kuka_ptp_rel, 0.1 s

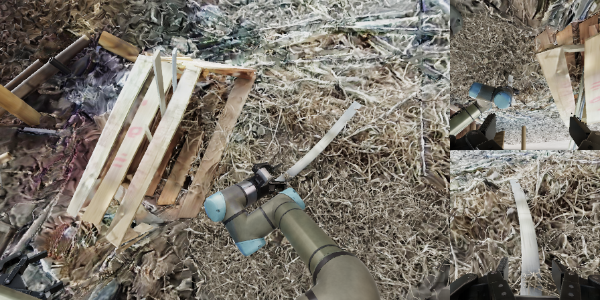R joints 127 -65 113 -149 -141 -96, 499 89 97, 56 -55 -62, -75 -66 -9, 56. L joints 168 -85 67 -40 -133 134, 127 573 470, 59 -52 -62, 66 75 0, 88. Camera 156 -5 1124, 37 27 -89, 11 -96 -25

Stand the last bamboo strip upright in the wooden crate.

R: PTP_REL {A1 -0.07, A2 0.15, A3 0.11, A4 -0.33, A5 0.03, A6 -0.10}
R: GRIP(55.8)
